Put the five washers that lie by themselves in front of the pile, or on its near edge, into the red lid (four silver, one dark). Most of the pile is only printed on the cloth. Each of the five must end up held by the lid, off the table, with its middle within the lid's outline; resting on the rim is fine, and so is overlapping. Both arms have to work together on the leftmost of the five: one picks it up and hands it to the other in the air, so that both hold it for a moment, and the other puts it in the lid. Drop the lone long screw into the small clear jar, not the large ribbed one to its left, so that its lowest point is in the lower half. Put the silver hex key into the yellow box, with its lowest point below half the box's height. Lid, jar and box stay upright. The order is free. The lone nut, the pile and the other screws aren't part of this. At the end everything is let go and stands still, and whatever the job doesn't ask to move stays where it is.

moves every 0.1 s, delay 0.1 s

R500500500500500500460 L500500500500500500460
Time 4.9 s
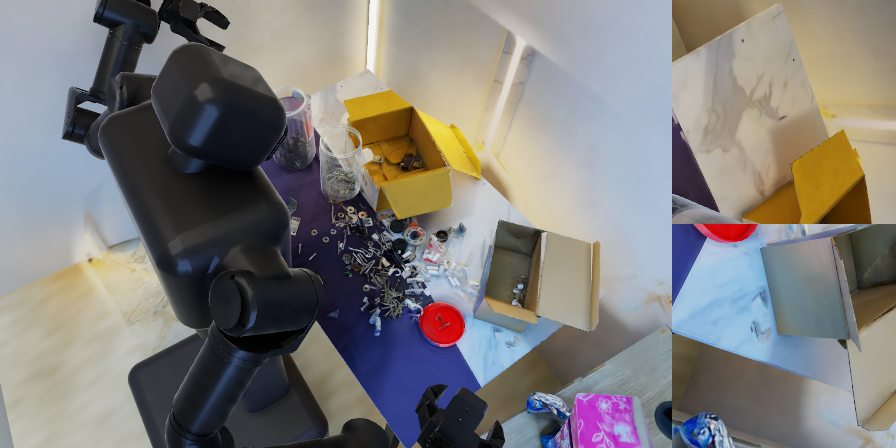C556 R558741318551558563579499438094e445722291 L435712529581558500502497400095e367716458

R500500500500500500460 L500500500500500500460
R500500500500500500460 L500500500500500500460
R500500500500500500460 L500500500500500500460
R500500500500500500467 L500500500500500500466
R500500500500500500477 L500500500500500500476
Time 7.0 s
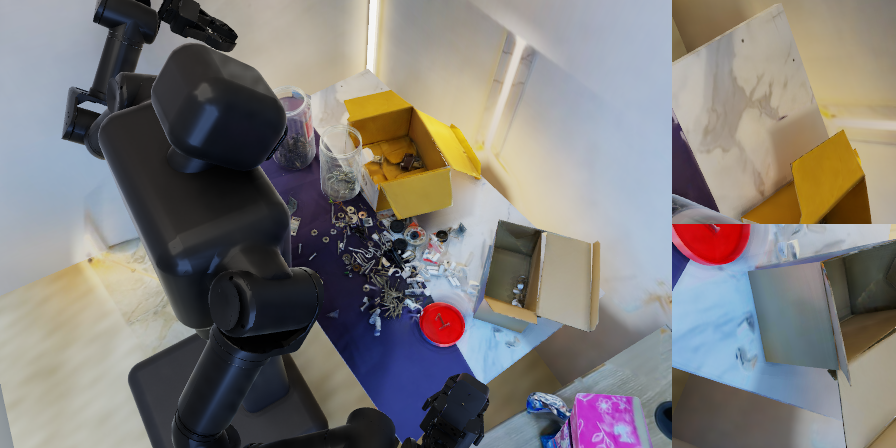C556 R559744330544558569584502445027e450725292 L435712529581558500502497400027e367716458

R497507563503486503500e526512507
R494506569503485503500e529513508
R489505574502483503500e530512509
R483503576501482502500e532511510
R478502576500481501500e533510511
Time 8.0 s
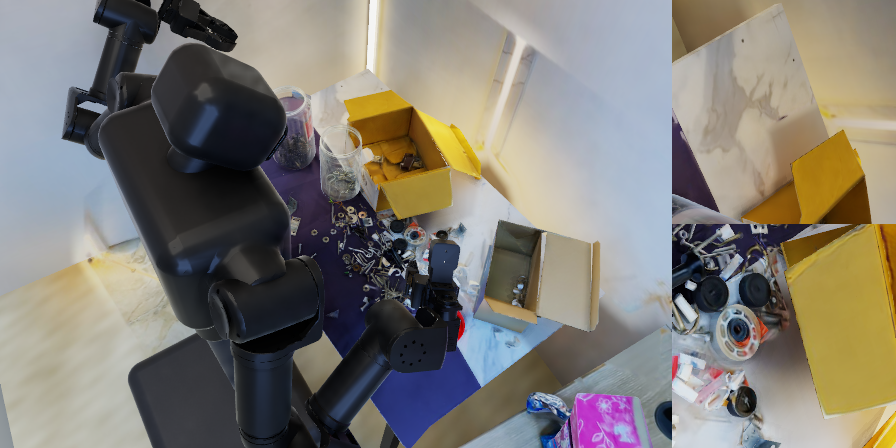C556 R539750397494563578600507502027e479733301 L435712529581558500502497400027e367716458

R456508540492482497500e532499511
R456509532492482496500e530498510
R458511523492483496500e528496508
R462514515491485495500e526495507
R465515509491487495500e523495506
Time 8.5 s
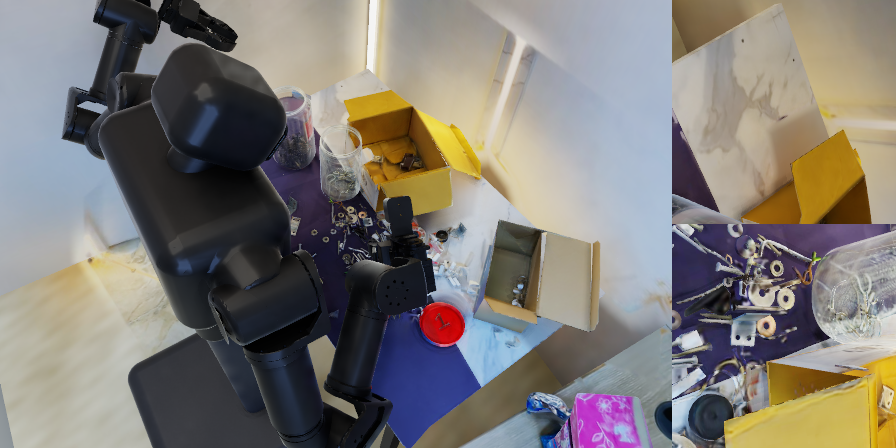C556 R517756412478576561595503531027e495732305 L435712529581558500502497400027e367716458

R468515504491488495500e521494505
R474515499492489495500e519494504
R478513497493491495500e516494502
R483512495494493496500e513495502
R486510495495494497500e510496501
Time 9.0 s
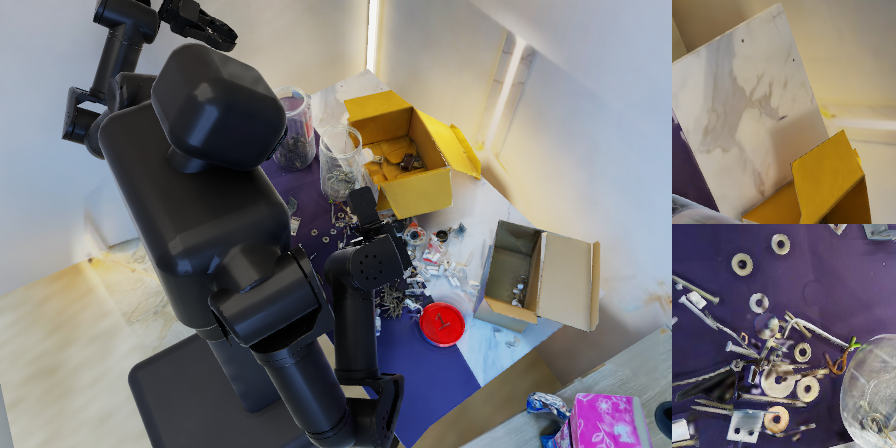C556 R506763411475584548589500545027e502729307 L435712529581558500502497400027e367716458

R492508495496496497500e508496500
R495504497498497498500e505498500
R498501499e502499500
hold
hold
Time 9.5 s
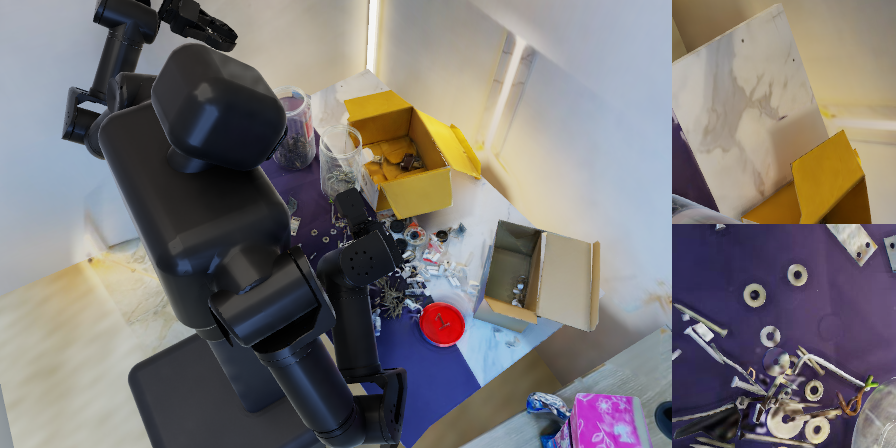C556 R504765410476586544588500548027e504728307 L435712529581558500502497400027e367716458

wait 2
R499504499
R498509499
R497513498
R498513498
R498508498
R499506499
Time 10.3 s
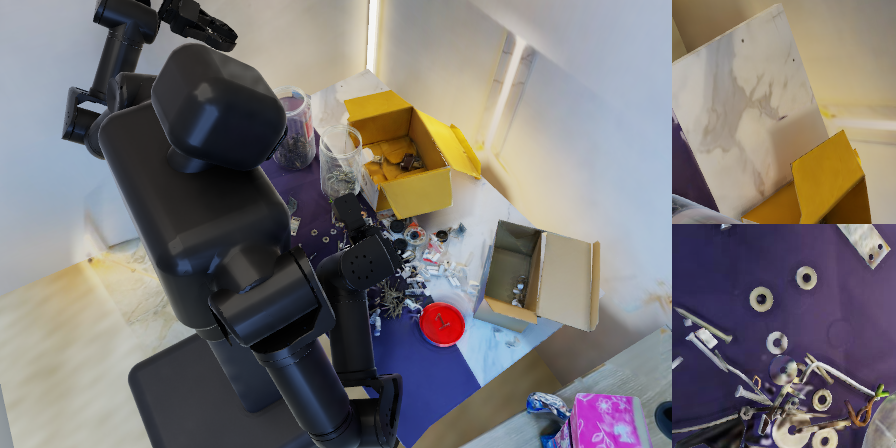C556 R503769409476586544587499549027e502729306 L435712529581558500502497400027e367716458

R500506500
R500507500
R500506500
R500504499500501501481
R500504498499501501481
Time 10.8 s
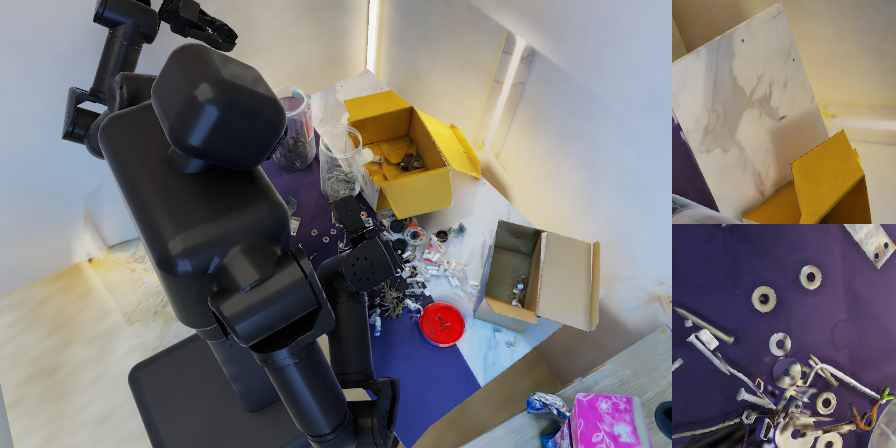C556 R503770410476586545587499549023e501729305 L435712529581558500502497400027e367716458

R500504498499501501485
R501504498499501500494
R501504498499501500495
R501504498499501500495
R501498498
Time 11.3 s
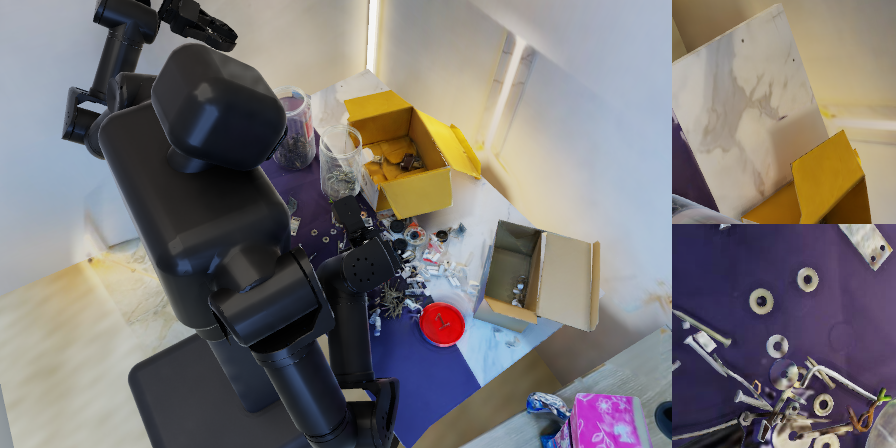C556 R503770410475586545587499549014e501729305 L435712529581558500502497400027e367716458

R501492498
R500493499
R500491501
R500489500
R501490501
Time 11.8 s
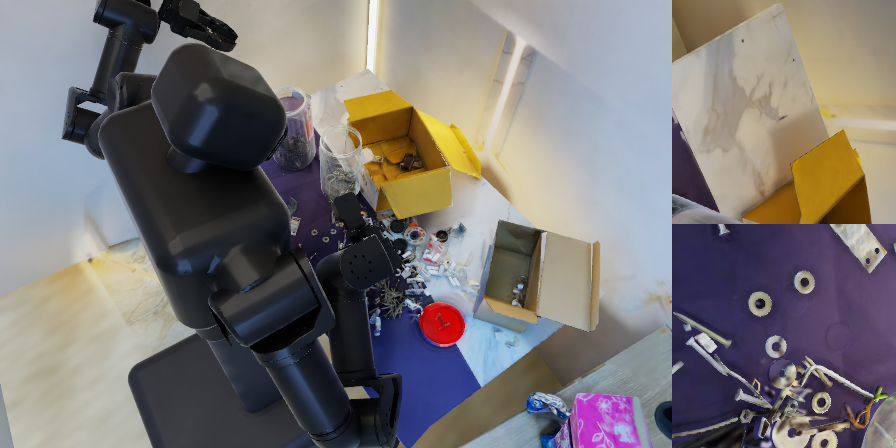C556 R503766409476586544588500548014e503729306 L435712529581558500502497400027e367716458

R501490500
R500488499
R501491500
R500497501
hold
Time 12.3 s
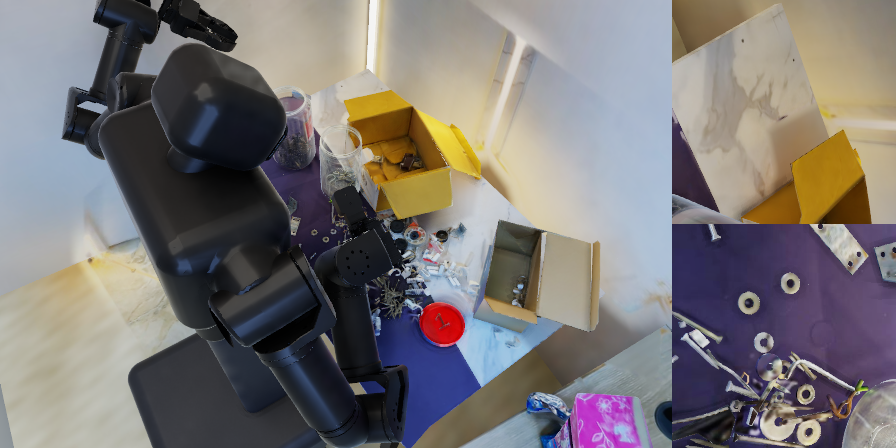C556 R503762409476586544587500548014e506728307 L435712529581558500502497400027e367716458

hold
hold
R508502495499502500490e501499497
R528506483496506499490e502495489
R553510465492511498490e503490479
R571510448489514497490e503484470
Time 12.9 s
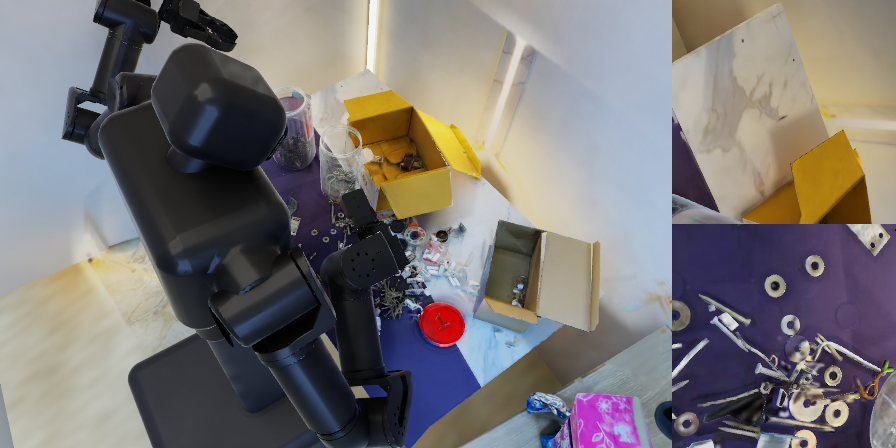C556 R513764403480589541591501542014e507725303 L435712529581558500502497400027e367716458

R580506436489516496490e504480466
R579499431489516496490e503477465
R570493432490515496490e503477470
R555489444492512496490e503480476
R533492464495507498490e502487485
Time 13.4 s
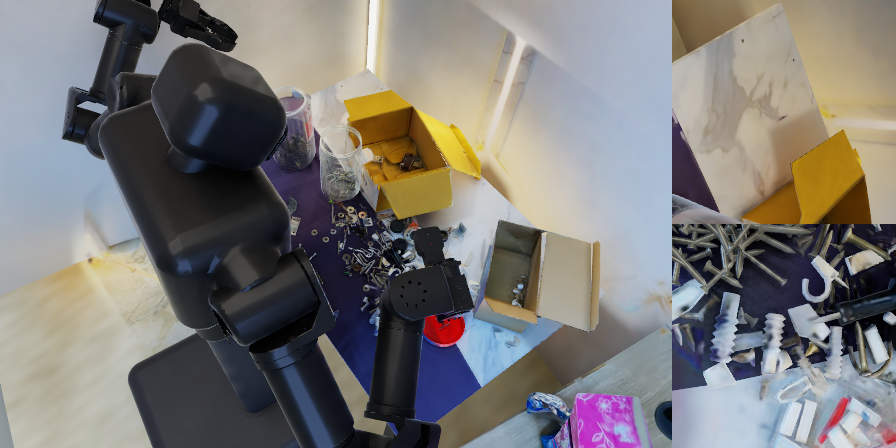C556 R548763371495596528598500518014e508716289 L435712529581558500502497400027e367716458

R513497485498503499490e500495494
R502500496
hold
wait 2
R500505499
R500509499
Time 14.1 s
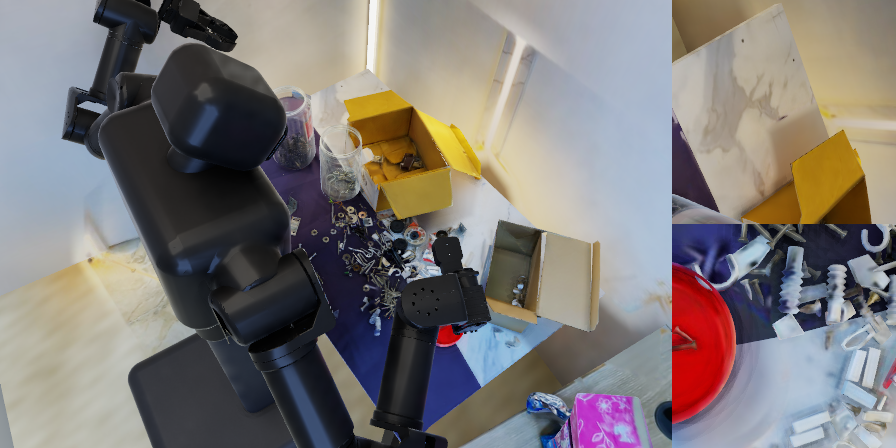C556 R552762367496596526599500515014e509714286 L435712529581558500502497400027e367716458

R499512500
R499512500e502494496
R499509500e505492495
R501507498
R500507500
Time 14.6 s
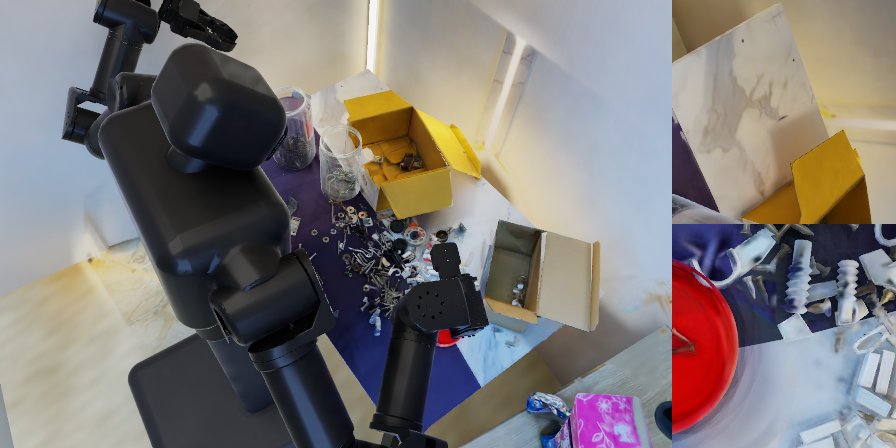C556 R552767367496596526599500515014e509713286 L435712529581558500502497400027e367716458

R499508500
R499505500500500501514
R499503500500500501513
R499501500500500500511
R499501501500500500505
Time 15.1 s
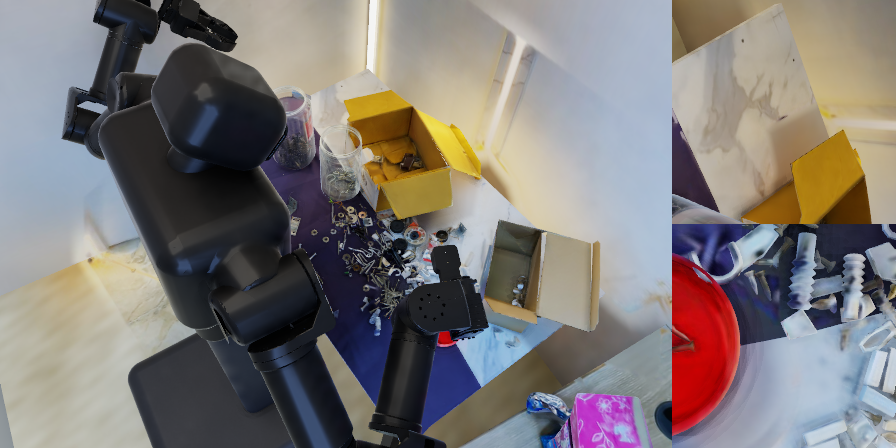C556 R552769367496597526599500515025e508713286 L435712529581558500502497400027e367716458

hold
hold
hold
hold
R500494500
R500488500
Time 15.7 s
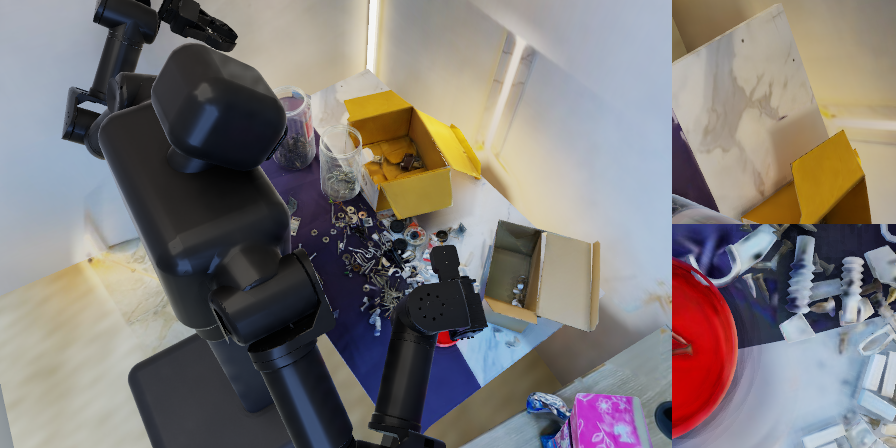C556 R551769367496597526599501515026e509713286 L435712529581558500502497400027e367716458

R501489500e509489496
R501489500e509488495
R501486500
R500489501
R500495501
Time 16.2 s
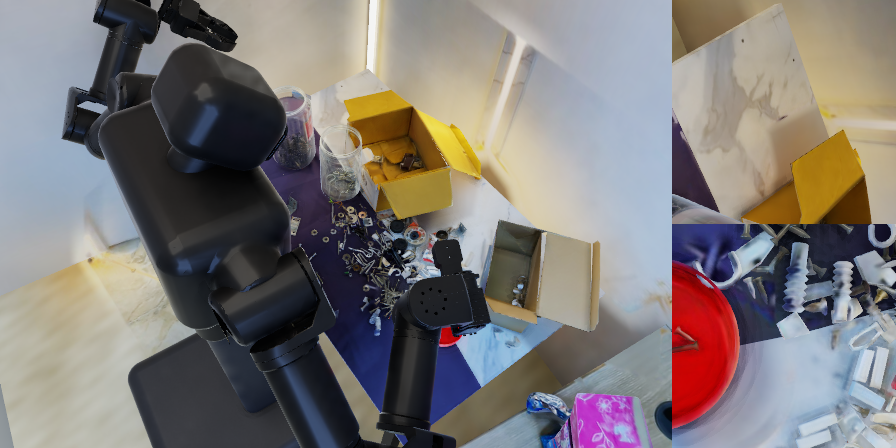C556 R552763367496597526599500515026e512710285 L435712529581558500502497400027e367716458

R499498500
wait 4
R498500504501499500500e500501501
R493502514502496501500e503503505
R486503528504493502500e507505511
R479504541506489503500e510507518
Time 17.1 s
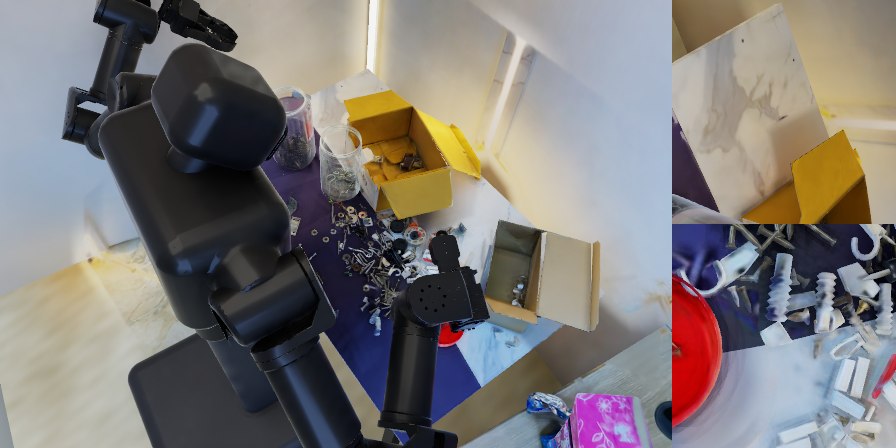C556 R549763372493596528598501520026e514710288 L435712529581558500502497400027e367716458

R472503552508486504500e514508523
R465502559508484504500e517507528
R458499563509482503500e520505533
R451497563509479503500e522501535
R447495559508478503500e524497538
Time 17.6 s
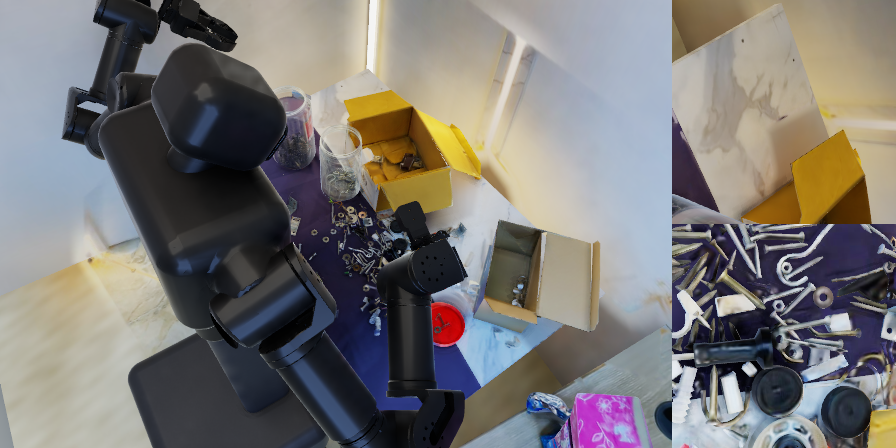C556 R526763405474589538586502551026e523712303 L435712529581558500502497400027e367716458

R445494552506479502500e524493540
R444495543505479501500e524490539
R446498533504480500500e522486537
R452501523502482500500e520483534
R458503514500484499500e518482531
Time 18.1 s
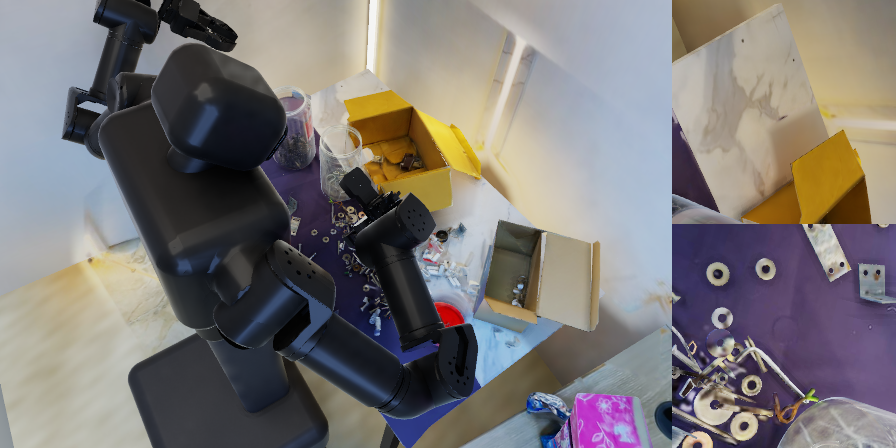C556 R501762422460585534566500576026e533708319 L435712529581558500502497400027e367716458

R467505507500486499500e515482527
R475506502499489499500e512483521
R485506500499493498500e508487516
R491503500499495499500e505492510
R496502500e502497504
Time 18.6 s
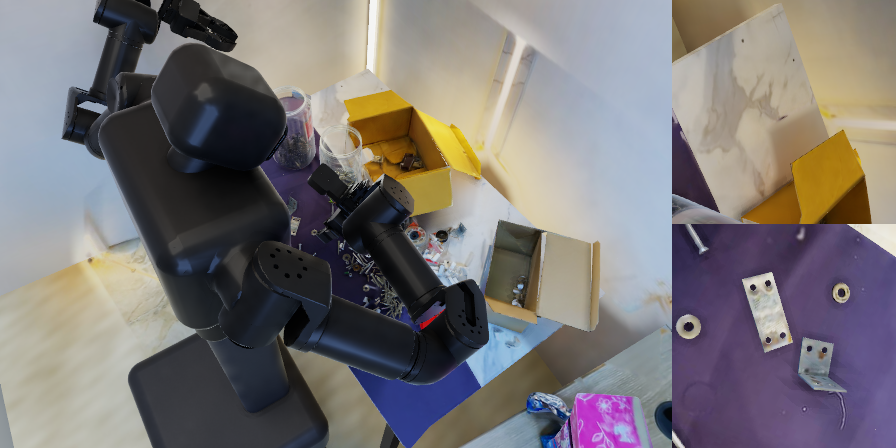C556 R489764424457586526552500585026e539701329 L435712529581558500502497400027e367716458

R500501501
hold
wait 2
R500504500
R500509499
R501512499
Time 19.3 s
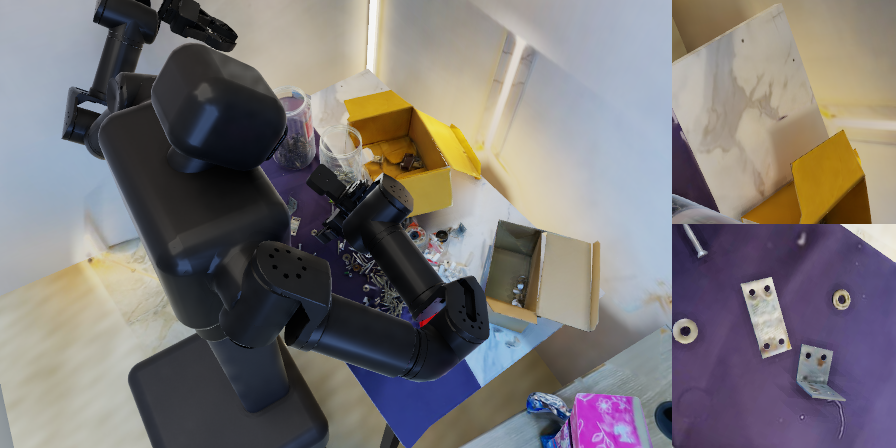C556 R489766424457586526551500586026e539701329 L435712529581558500502497400027e367716458

R501514499
R501509499
R500507499
R500507500
R500508499
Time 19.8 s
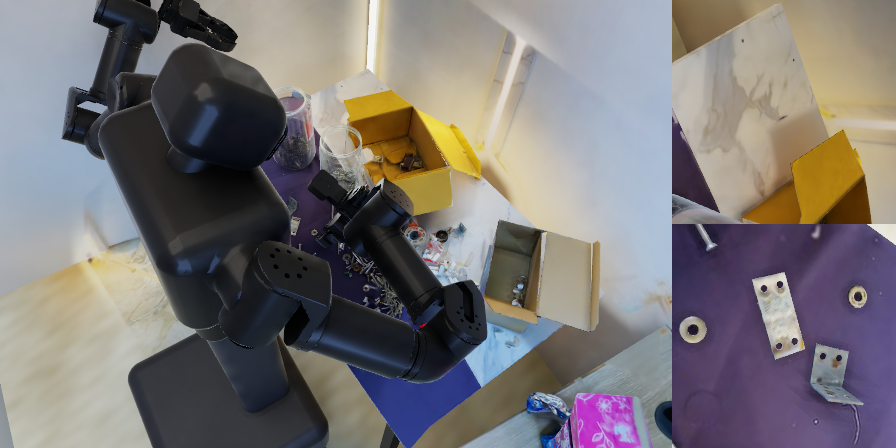C556 R490770424457586526551500586026e538702329 L435712529581558500502497400027e367716458

R499506499
R499504500500501500482
R499503499500501500482
R500503499500501500485
R501504498500501500494
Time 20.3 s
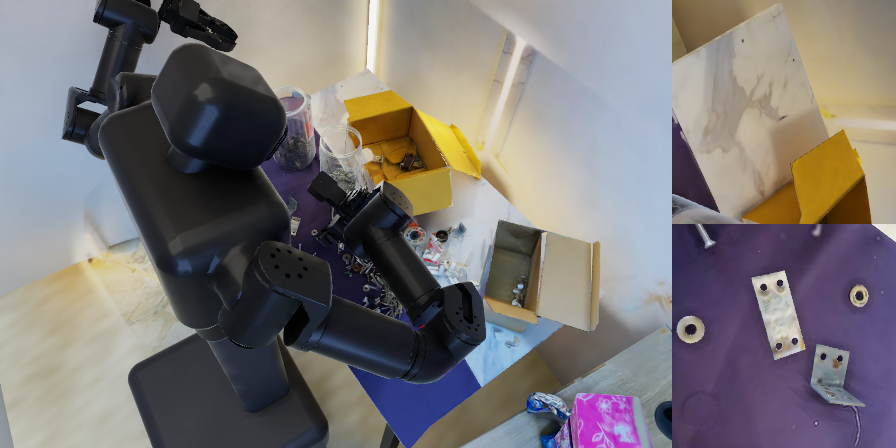C556 R489770424456586526551500586014e538702329 L435712529581558500502497400027e367716458

R501504498499501500495
R501504498499501500495
R501498498
R501492498
R501487499
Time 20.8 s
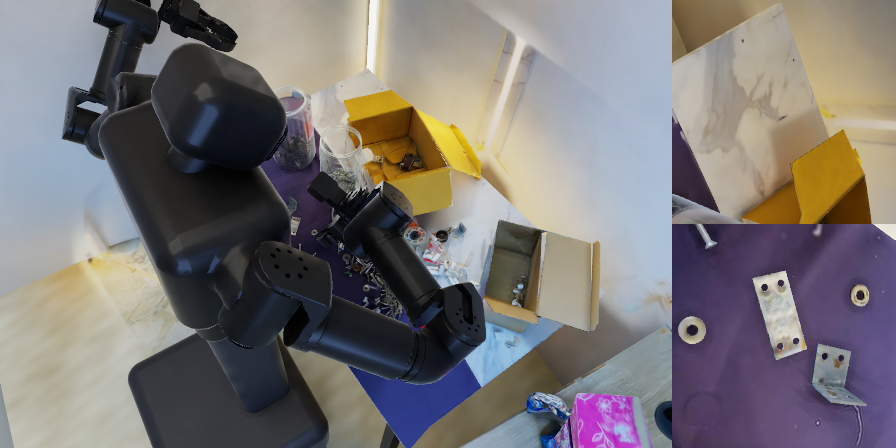C556 R489770423456586526552501585014e538702329 L435712529581558500502497400027e367716458

R501483502
R501489501
R501489501
R501487500
R501489501
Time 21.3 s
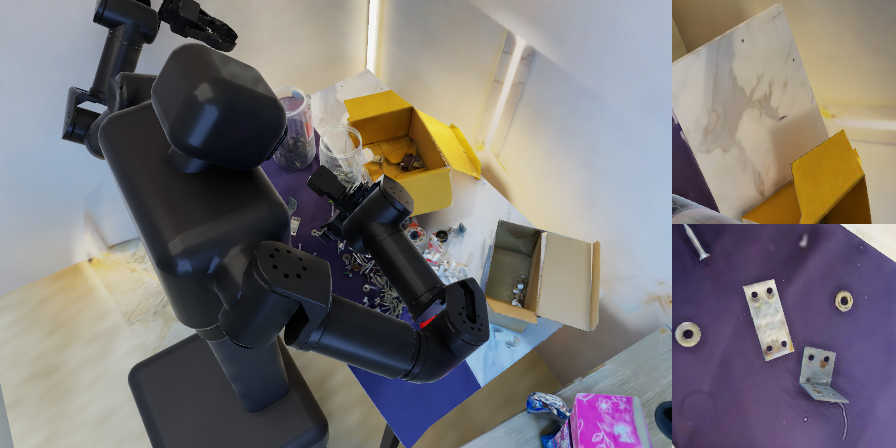C556 R489763424456586526552501585014e539700329 L435712529581558500502497400027e367716458

R501496501
hold
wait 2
R508499498500502500490e500500494
R527500491499508500490e498502478
R551502478498516500490e494503457
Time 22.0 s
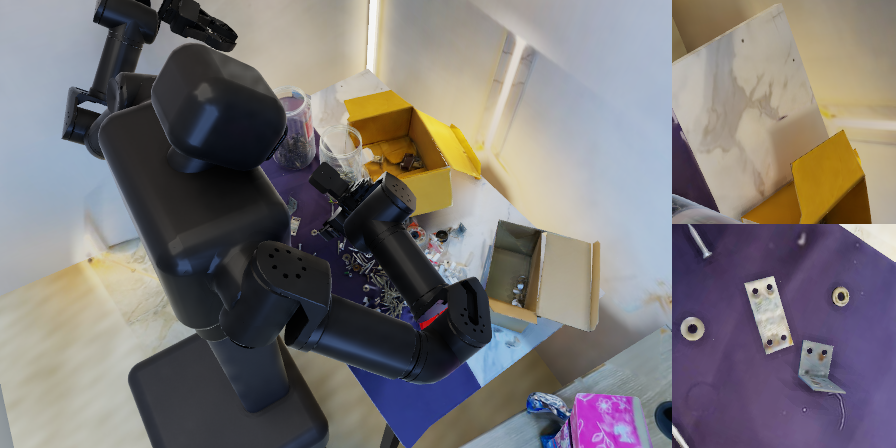C556 R494762422458586527556501583014e538699322 L435712529581558500502497400027e367716458

R572505460497523499490e489500439
R585506441494526497490e484493430
R588504425491526494490e480484430
R583500417490523491490e478476436
R570495418490519491490e479471446
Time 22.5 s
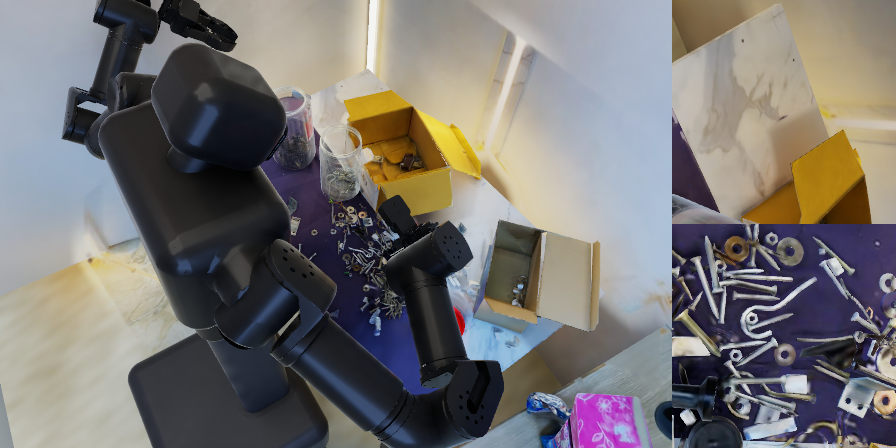C556 R536764391478593531585502553014e532695296 L435712529581558500502497400027e367716458

R551492431491514492490e483473460
R530493457494508495490e489482477
R510497483497503498490e496493492
R501500497
hold
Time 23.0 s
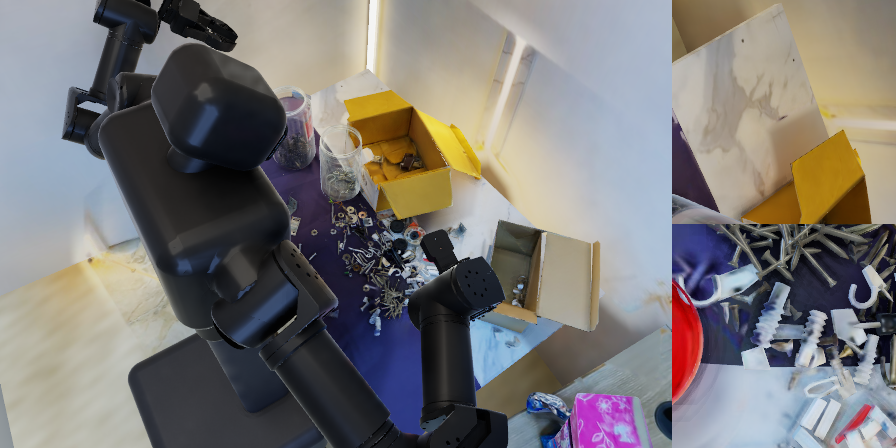C556 R550762371489597524592500540014e526686282 L435712529581558500502497400027e367716458

hold
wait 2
R500505500
R500509500
R500512499
R499512499
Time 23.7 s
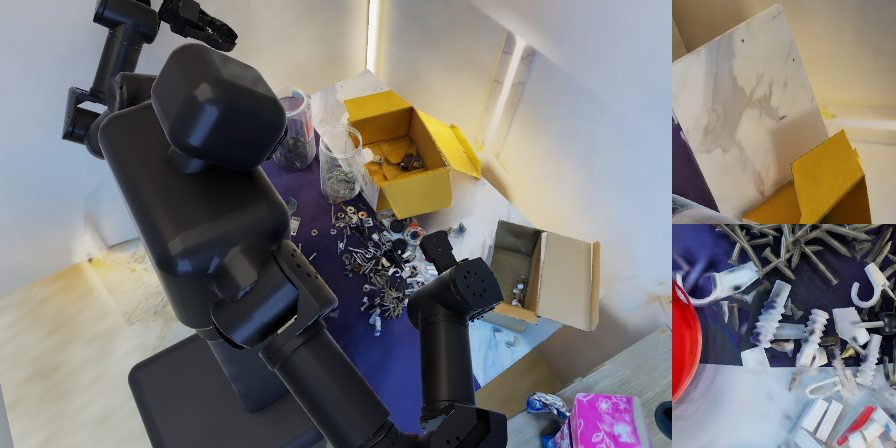C556 R550764372490597524591500540014e526687282 L435712529581558500502497400027e367716458

R499510499
R499509500
R499509499
R499509499
R499506499500500500514
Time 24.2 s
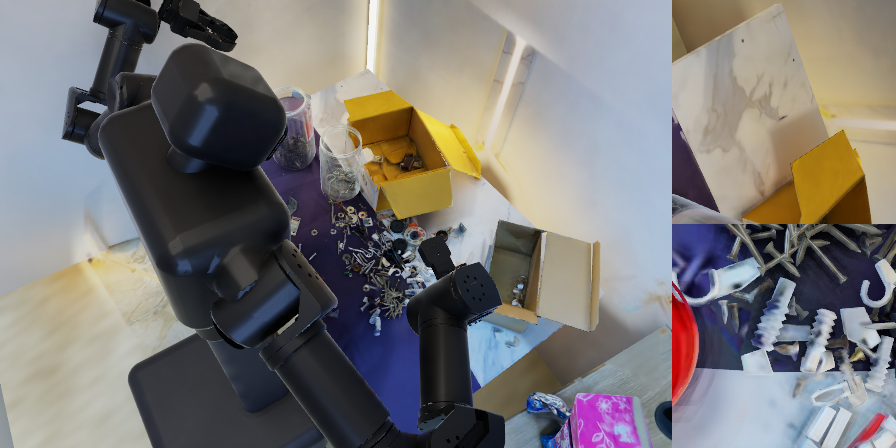C556 R550768371490597524591500540014e526689283 L435712529581558500502497400027e367716458

R499503500500500500513
R499501500500500500511
R499501500500500501505
hold
hold
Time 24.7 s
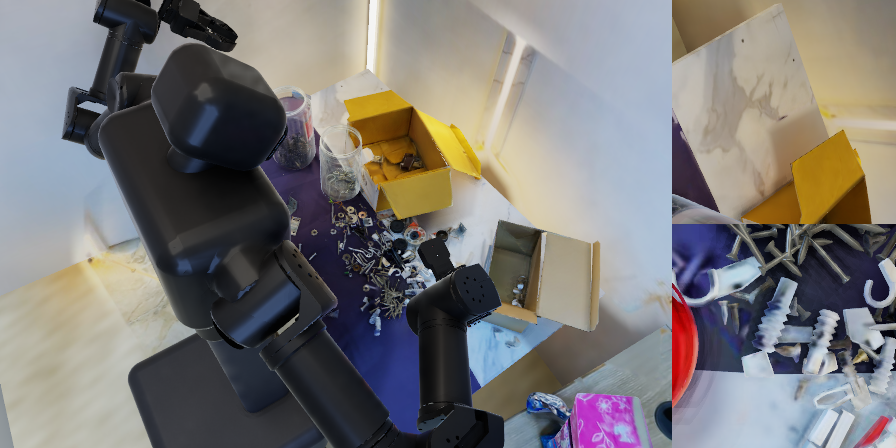C556 R550769371490597524592500540026e526689283 L435712529581558500502497400027e367716458

hold
hold
R500496500
R500492499
R501488500
R503487500
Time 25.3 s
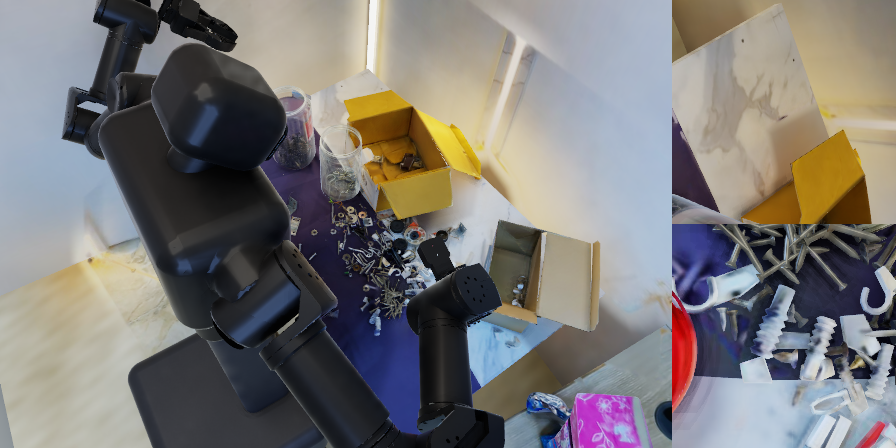C556 R549767371488596524591501540026e526688283 L435712529581558500502497400027e367716458

R503487501
R503487500
R502491500
R502496500
R501498500
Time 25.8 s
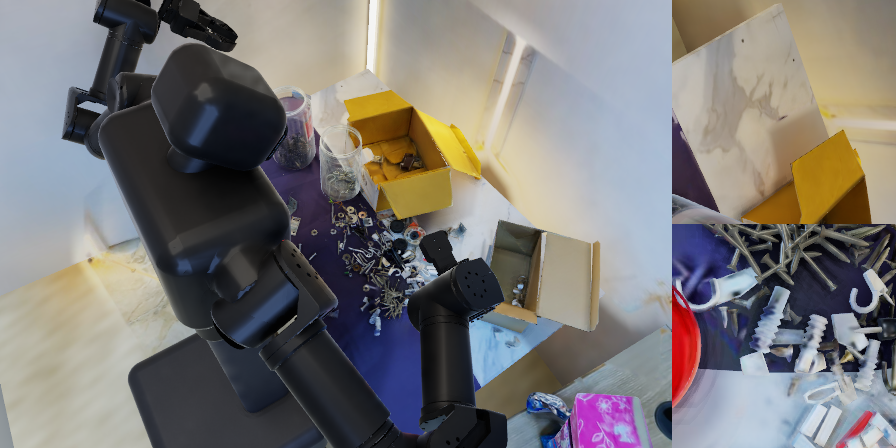C556 R549763371489596524591501541026e526687282 L435712529581558500502497400027e367716458

R501498500
R501498500
R502499500
R502499500
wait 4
R499500502e500500500
R494501508502499500500e501501501
R485504517505498501500e502502503
R477505525507498502500e503504506
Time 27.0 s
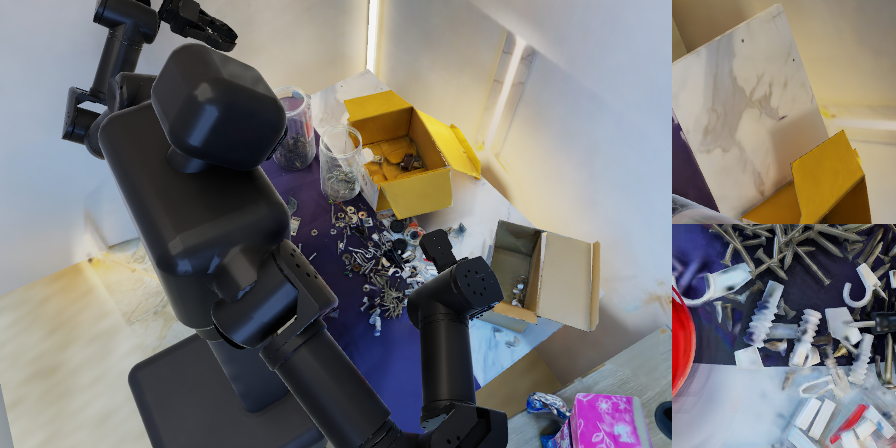C556 R548763374489596527591499540026e527687283 L435712529581558500502497400027e367716458

R471504531508498503500e505506509
R465503535508497503500e507506512
R461503536508497503500e508506513
R456502535509498504500e508505514
R452501532508498504500e509504515
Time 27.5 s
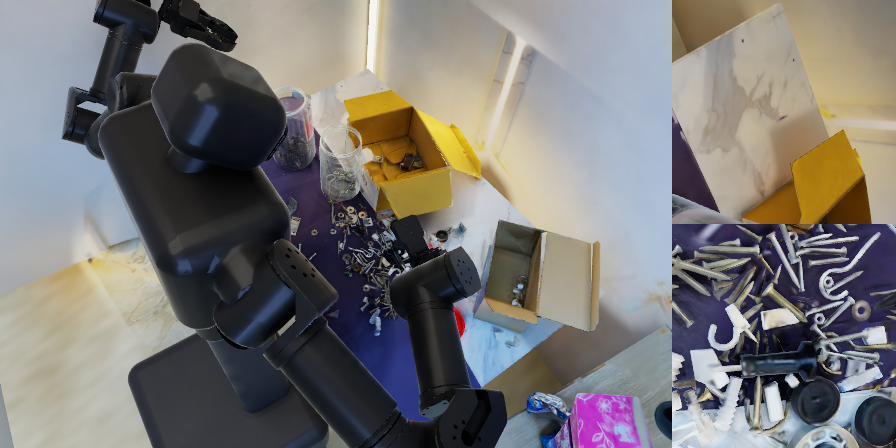C556 R531764392484590541591497542026e530689289 L435712529581558500502497400027e367716458

R450500529507498504500e510504517
R448499525506498504500e510503519
R449499518504498503500e510502519
R451499511502498502500e510501519
R454500505501498502500e510499518
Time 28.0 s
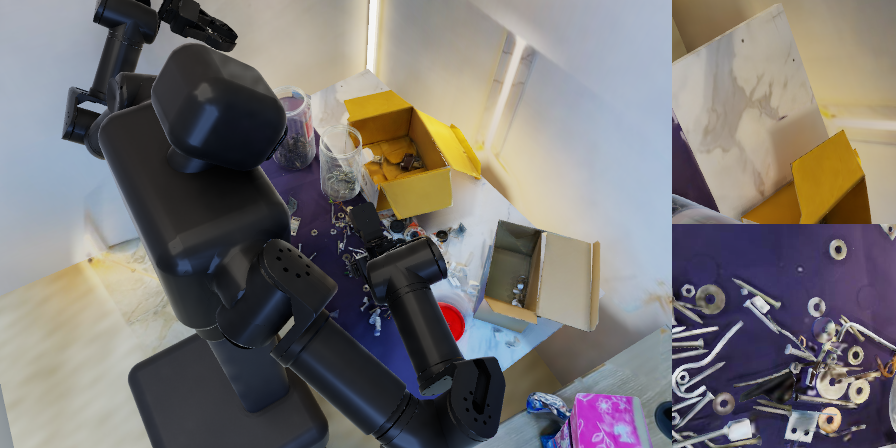C556 R505764403478584549590498543026e535690298 L435712529581558500502497400027e367716458

R458500499e509497517
R463500495499498501500e509497516
R468500492498498501500e508497516
R474501491497499500500e507497514
R480501490497499499500e505498512
